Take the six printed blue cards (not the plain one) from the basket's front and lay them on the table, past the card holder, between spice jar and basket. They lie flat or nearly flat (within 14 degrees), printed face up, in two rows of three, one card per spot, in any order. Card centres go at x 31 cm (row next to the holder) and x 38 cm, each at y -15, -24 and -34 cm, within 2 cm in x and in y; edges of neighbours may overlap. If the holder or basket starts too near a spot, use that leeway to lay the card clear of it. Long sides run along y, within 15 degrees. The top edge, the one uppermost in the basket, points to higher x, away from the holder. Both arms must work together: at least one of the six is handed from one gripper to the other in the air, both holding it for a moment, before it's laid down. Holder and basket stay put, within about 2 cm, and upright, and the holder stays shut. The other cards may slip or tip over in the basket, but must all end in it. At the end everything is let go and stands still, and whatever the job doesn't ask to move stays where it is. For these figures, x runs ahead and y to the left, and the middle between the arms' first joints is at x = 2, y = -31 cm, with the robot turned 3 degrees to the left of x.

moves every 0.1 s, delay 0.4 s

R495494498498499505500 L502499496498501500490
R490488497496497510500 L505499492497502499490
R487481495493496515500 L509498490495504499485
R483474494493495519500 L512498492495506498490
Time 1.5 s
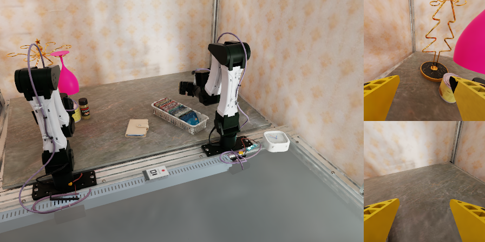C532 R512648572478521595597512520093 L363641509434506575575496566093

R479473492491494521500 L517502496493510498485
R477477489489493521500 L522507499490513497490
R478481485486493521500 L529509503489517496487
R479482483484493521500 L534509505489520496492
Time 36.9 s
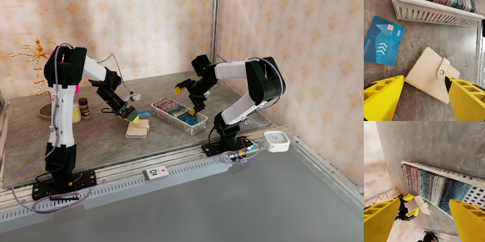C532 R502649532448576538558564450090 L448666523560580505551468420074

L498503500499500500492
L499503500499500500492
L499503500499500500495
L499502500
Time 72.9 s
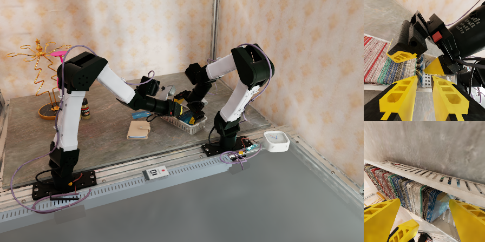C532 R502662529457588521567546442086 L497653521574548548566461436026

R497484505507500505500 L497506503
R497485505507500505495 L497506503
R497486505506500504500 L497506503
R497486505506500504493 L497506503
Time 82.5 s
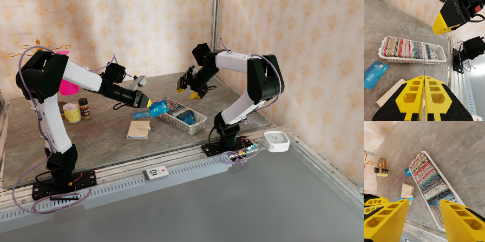C532 R502638530448577535585547524057 L465640515576551539558472423000

R489493497528453483500 L482500499509522504500
R477485497518461492500 L487501495507522503500
R467481496508467499500 L491497496506517501500
R462482492502470502500 L492494498504513499500
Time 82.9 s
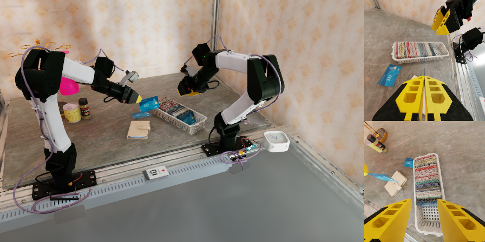C532 R502638530447577535571518568046 L456636519579551534548484414000

R465488489498472503500 L495495495502509498500
R468488487496473504500 L499497493500506498500
R472490486495474504500 L501496491500505498500
R474492485494474504500 L502495492500504497500
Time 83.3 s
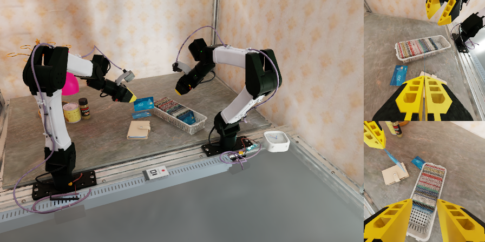C532 R496634531441575529541497591045 L452637523580554526536492407000

R476495483494473504500 L502495493500504497500
R478496483494473504500 L502494493500503497500
R480497482494473504500 L502494493500503497500
R481498481493473504500 L502494493500503497500
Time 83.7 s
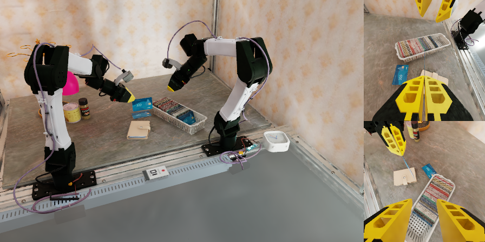C532 R486630531434574512518499598045 L450638523580555524533494406000

R483501481493474504500 L502494493500503497500
R485503481492474504500 L502494493500503497500
R483509480493481503500 L502495493500503497500
R481513479494488501500 L501495494500503497500
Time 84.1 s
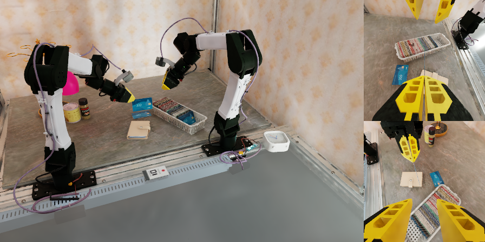C532 R479629530431572494494502600045 L450638523580555524532494406000

R481514479495494501500 L500496496
R483514484495498501500 L500497497
R486518490495500500500 L499497498
R489519491494501499500 L499497499
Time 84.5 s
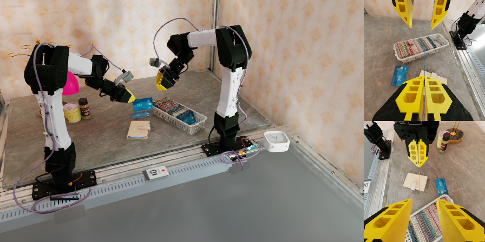C532 R474630529432570479474504596045 L451637522581554522531493405000

R490519492495501499500 L499498499
R494516492495502498500 L499497499
R495516493495502498500 L499497499
R495516493495501498500 L499498499
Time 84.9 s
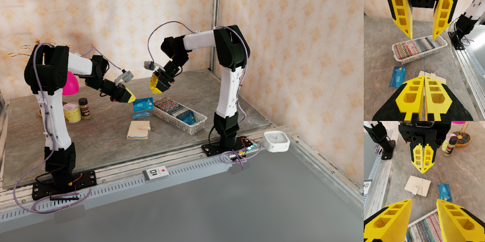C532 R468632526431569476469503595045 L451637521582553521529493405000

R496518492495501497500 L499497499
R499518492495501496500 L499498499
R503517492495501495500 L499497499
R504516494495501495500 L499498499
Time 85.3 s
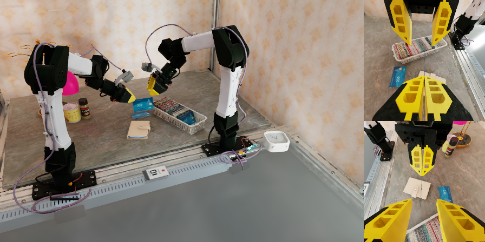C532 R466633525430568476469502595045 L451637521582553521529493405000

R504515494495501495500 L499498499
R504515494495501495500 L499497499
R504515494496501496500 L499497499
R504514494496501496500 L499498499
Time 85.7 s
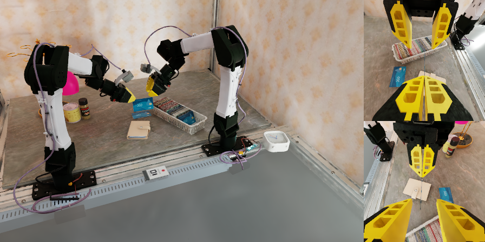C532 R465634524431568475469503595045 L451637521582553521529493405000

R504514494496501496500 L499498499
R504514494496501496500 L499497499
R504514494496501496500 L499498499
R504514494496501496500 L499497499
R504514494496501496500 L499498499
R504514494496501496500 L499497499
R503511495496501496500 L499498499
R501507497497501498500 L499497499
R500504498 L499498499
R500502498 L499498499
